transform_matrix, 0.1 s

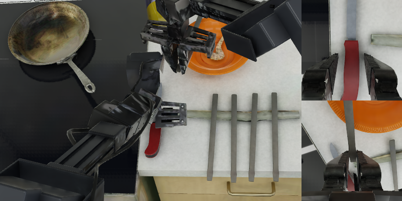R 536 -202 71, -3 1 -100, -73 -68 2, 11. L 470 -110 15, 38 -20 -90, -46 -89 0, 40. Camera -12 0 854, 54 -12 -84, -40 -91 -13
right matrix: 0.682 -0.730 -0.029 0.536 -0.731 -0.683 0.005 -0.202 -0.024 0.018 -1.000 0.071; gripper: 0.011
left matrix: 0.801 -0.464 0.378 0.470 -0.421 -0.886 -0.196 -0.110 0.426 -0.002 -0.905 0.015; gripper: 0.040

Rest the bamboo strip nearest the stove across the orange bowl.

right matrix: 0.694 -0.720 0.014 0.538 -0.720 -0.694 -0.033 -0.207 0.033 0.013 -0.999 0.063; gripper: 0.000
left matrix: 0.799 -0.463 0.384 0.465 -0.417 -0.886 -0.200 -0.106 0.433 -0.001 -0.901 0.055; gripper: 0.041
